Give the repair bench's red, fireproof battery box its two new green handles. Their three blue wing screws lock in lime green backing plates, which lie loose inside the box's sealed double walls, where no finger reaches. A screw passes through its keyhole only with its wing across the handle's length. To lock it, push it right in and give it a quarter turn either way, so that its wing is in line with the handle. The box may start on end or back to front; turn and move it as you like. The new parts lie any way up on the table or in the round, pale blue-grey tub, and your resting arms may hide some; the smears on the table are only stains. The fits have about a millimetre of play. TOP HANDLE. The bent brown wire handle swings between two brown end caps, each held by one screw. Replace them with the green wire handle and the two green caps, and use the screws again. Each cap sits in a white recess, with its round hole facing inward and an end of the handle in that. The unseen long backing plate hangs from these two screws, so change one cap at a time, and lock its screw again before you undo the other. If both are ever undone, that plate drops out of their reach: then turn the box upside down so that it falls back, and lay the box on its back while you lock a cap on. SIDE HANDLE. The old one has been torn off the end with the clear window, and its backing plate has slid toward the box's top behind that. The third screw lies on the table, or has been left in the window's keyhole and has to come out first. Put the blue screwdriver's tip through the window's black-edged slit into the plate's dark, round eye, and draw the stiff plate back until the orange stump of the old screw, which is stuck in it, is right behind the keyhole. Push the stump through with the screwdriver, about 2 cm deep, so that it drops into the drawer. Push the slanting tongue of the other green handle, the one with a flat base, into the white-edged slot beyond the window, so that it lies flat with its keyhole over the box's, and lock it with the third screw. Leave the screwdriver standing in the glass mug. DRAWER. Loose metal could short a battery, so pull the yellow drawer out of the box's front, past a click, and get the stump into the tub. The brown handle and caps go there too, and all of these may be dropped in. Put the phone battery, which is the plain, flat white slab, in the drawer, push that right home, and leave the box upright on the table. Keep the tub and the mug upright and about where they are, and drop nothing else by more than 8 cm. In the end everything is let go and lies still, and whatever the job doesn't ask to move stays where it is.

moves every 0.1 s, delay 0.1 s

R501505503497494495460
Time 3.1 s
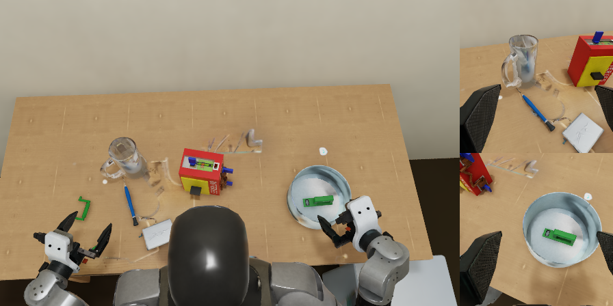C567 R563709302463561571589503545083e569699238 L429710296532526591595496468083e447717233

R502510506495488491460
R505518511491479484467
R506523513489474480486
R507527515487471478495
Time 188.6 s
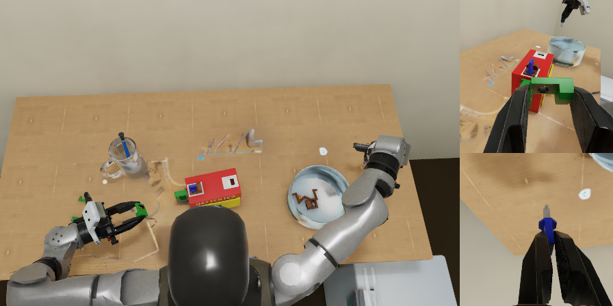C567 R594723342507594534402500519006e565667295 L456714303593514535536496407032e417678258

L525505509518537517490e504537521
L523505512519534519490
L523503512521532522490
L524504511521531522490
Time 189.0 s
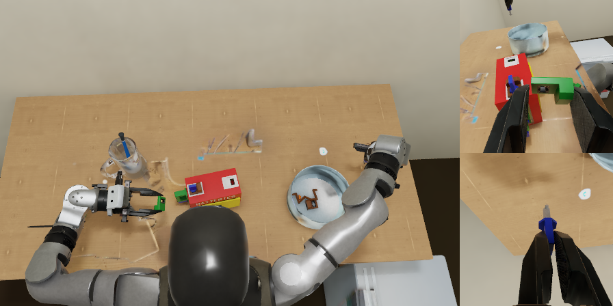C567 R594723342507594534402500519006e565667295 L466715307595530495489521403032e419689267

L524505511522529524490
L524504513523527524490
L524504513524525526490
L525502513526524527490
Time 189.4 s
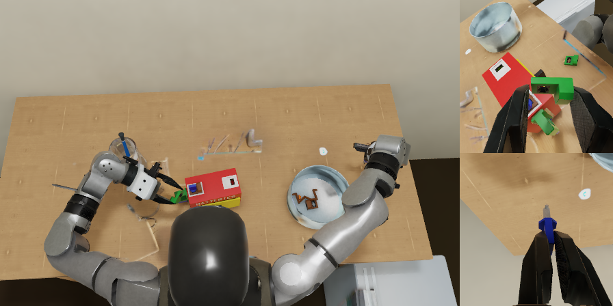C567 R594723342507594534402500519006e565667295 L475716312576560475447535423032e425689281

L526501514528521528490e521476534
L526501516529518528490e523472531
L527501516530515527490
L528502516531513527490
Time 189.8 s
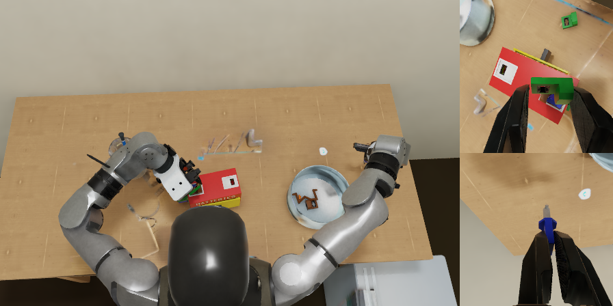C567 R594723342507594534402500519006e565667295 L485716317544588484418532452032e434682293

L528501518534511527490
L527500520536509526490
L527506521538506525490e547475519
L528510522539503524490e555478515
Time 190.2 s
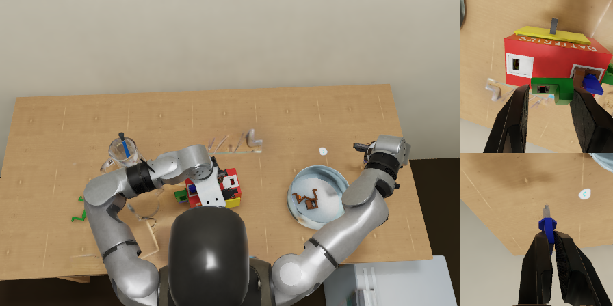C567 R594723342507594534402500519006e565667295 L496718322511598516404515476032e448677302

L525517521537501521490
L523521520535499517490
L513515518525498510490
L507509517516497503490e525496498
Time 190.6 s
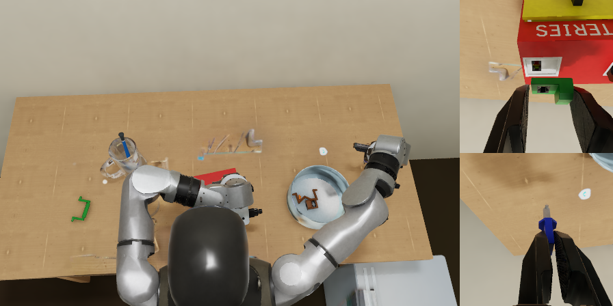C567 R594723342507594534402500519006e565667295 L504727325489586550401498483032e465675305

L502503513508498499490e512491498
L504502506504499499490
L503499504
L505495504503500498490
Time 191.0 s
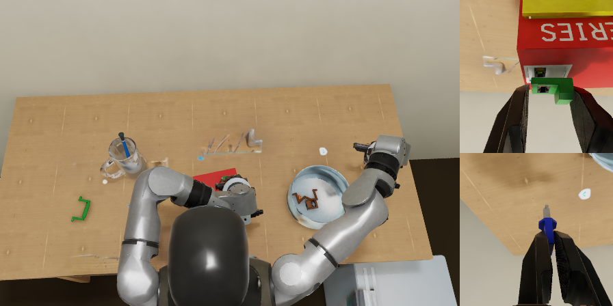C567 R594723342507594534402500519006e565667295 L503730327487583554402497481032e469675305

L505494504503500498490
L505493504503500498490
L506493504503500498490
L506493504502500498490
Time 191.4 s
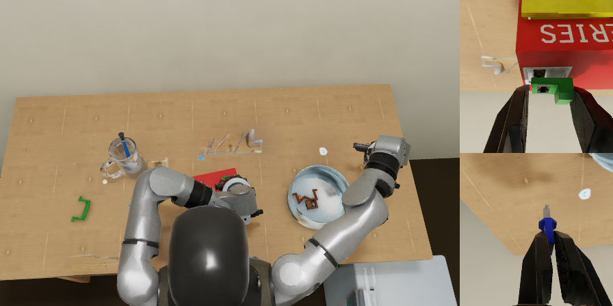C567 R594723342507594534402500519006e565667295 L503730327487583554402497480032e469675305

L505493504
L504495503
L502497501
hold
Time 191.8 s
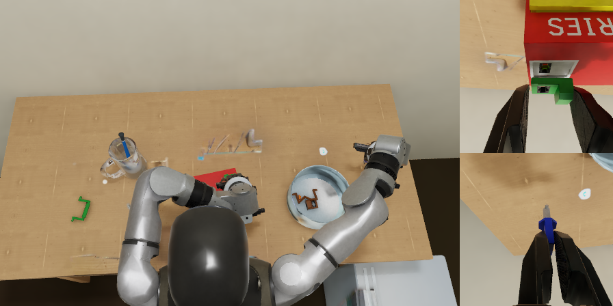C567 R594723342507594534402500519006e565667295 L504729327488582555402499480032e470675305

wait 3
L500503500
L499506499501500499490
L498508499
L496510499502500499490e504497499
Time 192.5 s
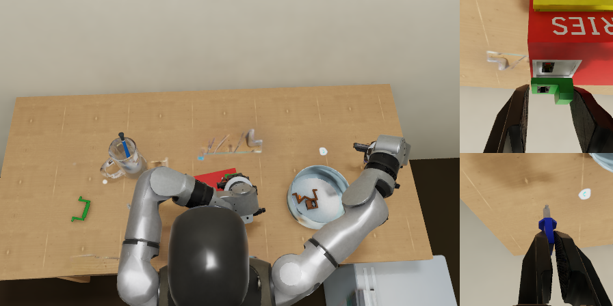C567 R594723342507594534402500519006e565667295 L504729328489582556402500480032e470675305

L497509499e505495499
L496509498
L496507498
L497504498
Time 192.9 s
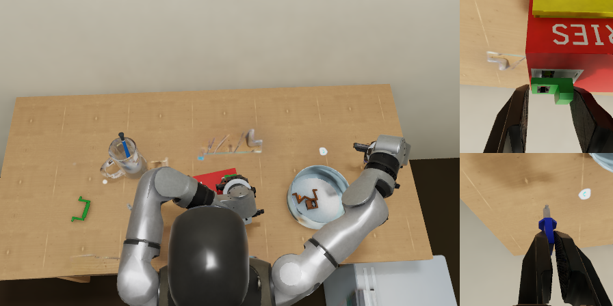C567 R594723342507594534402500519006e565667295 L504731328490581558402502481032e471674305

L497504498
L497503499
L497503499
L497503499
L497502499
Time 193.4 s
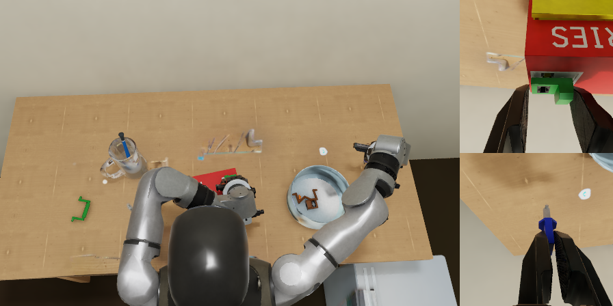C567 R594723342507594534402500519006e565667295 L504731328490581558402502481032e471674305

L498502499
L498501498
L497499497499499501490
L497501497
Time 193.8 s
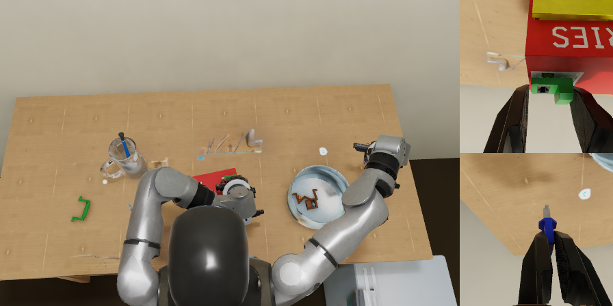C567 R594723342507594534402500519006e565667295 L504731328491581558402502481032e471674305

L497503498
L498503499e504496499
L498503498e504496499
L497503498
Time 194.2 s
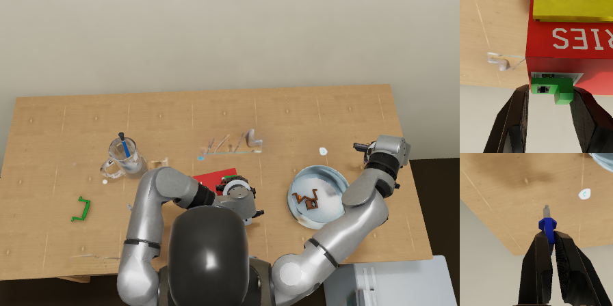C567 R594723342507594534402500519006e565667295 L504731327490581558402502481032e472674305

L497503498
L497502498
L497502498
L497503498
L497502498
L497501498
L497500497
L497501498
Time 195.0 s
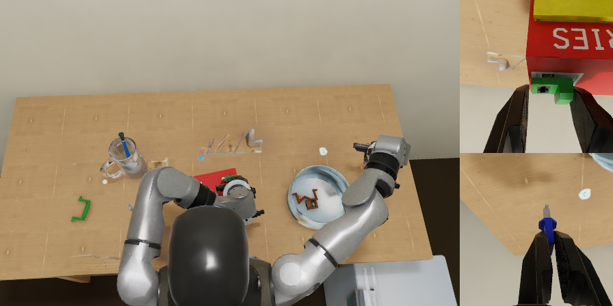C567 R594723342507594534402500519006e565667295 L504731327491581558402503480032e472673305

L497503498
L497503499
L497503499
L497503498
L497503498
L497503498
L497503498
L497503498
L497503498
L497501498
L497500498
L497501498
L497503499
L497503499
L497502499
L497503498
L497503498
L497503498
L497503498
L497503498
L497503498
L497501498
L497499498
L497501499
L497503499
L497503499
L497503499
L497503498
L497503498
L497503498
L497503498
L497503499
L497503499
L497501498
L497500498
L497501498
L497503499
L497503499
L497503499
L497503498
L497503498
L497503498
L497503498
L497503498
L497503499
L497501498
L497499498
L497497498
L496495498
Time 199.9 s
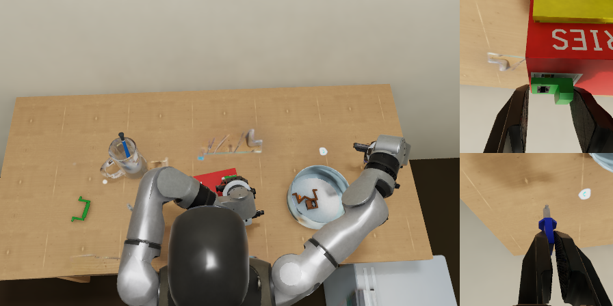C567 R594723342507594534402500519006e565667295 L504731327490581558402502481032e472673305

L497497499
L503498500
L504499501e505494498
L504500501e505494498
